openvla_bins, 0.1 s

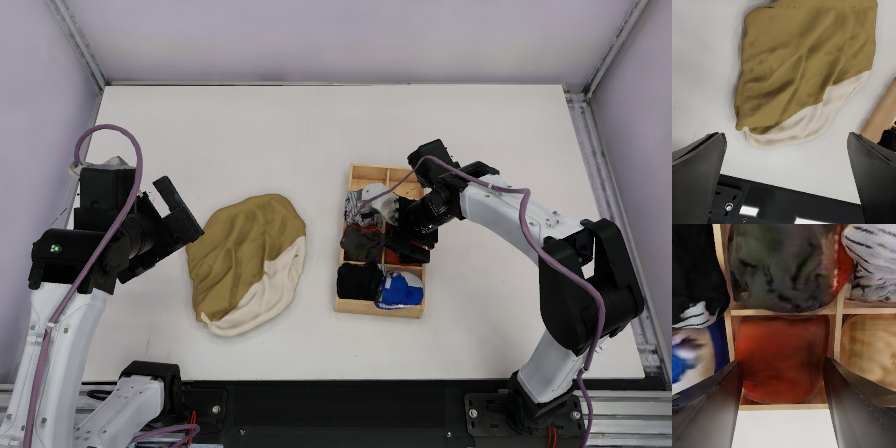R 127 41 995, -49 39 78, 10 -86 49, 55. L -260 25 824, -2 -17 99, 85 -52 -7, 86. Camera 947, 0 -50 -87

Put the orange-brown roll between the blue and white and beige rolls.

130 122 117 136 125 132 169 128 128 128 128 128 128 255
